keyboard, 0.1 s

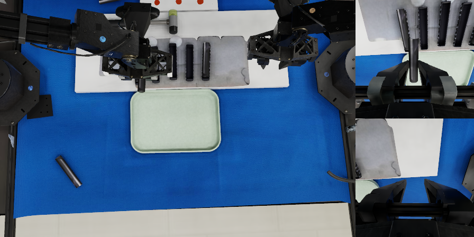R 235 830 298, 0 100 -4, 100 -1 -4, 36. L -88 813 264, 0 100 8, 100 0 -3, 16. Camera 925, 0 98 19, 100 0 0

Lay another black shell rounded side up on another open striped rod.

R> x1 L> a1 f4 w2 q1 x16
